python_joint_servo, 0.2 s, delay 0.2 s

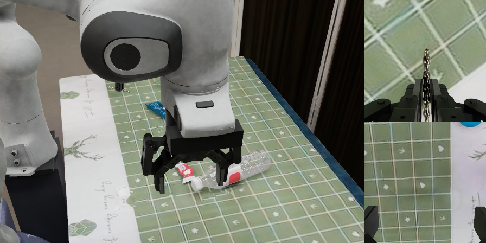R joints -1 -40 -1 -153 0 112 44, 329 -259 307, -1 1 -100, -100 1 1, 85. L joints 29 6 13 -154 -5 149 34, 270 490 52, -13 -14 -98, -53 -83 18, 7. Camera 214 -730 775, 17 79 -59, 98 -21 0
right.servo_j([-0.013, -0.707, -0.016, -2.676, 0.001, 1.959, 0.770])
right.gripper.move(0.085)
left.servo_j([0.498, 0.097, 0.229, -2.693, -0.080, 2.599, 0.586])
left.gripper.move(0.007)

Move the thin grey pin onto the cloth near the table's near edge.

left.servo_j([0.371, -0.100, 0.119, -2.916, -0.131, 2.395, 0.655])
left.gripper.move(0.000)
